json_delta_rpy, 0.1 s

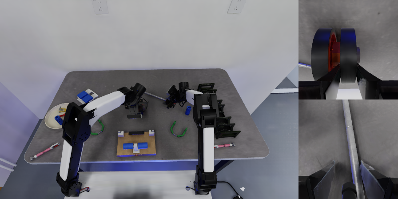R 534 -180 14, 40 58 -71, 82 -57 0, 40. L 430 31 100, 47 2 -88, -4 100 0, 24. Camera -126 -53 815, 64 -1 -76, -1 -100 0

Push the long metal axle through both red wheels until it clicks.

{"right": {"position": {"x": -0.8, "y": 0.1, "z": 0.0}, "grip": 0.46}, "left": {"grip": 0.00}}
